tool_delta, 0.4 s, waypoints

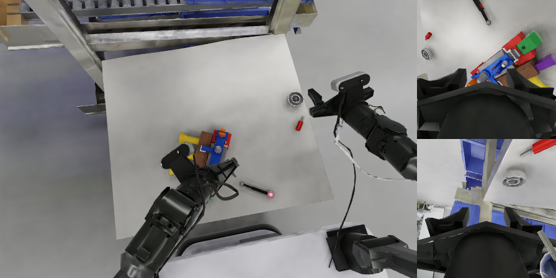R 319 654 325, -23 57 79, -94 8 -33, 61. L 20 624 95, 32 85 41, -76 49 -43, 59. Camera 750, 1 96 27, 100 -1 0

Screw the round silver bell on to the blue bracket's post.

R518548526479505497500 L500490497505510460500
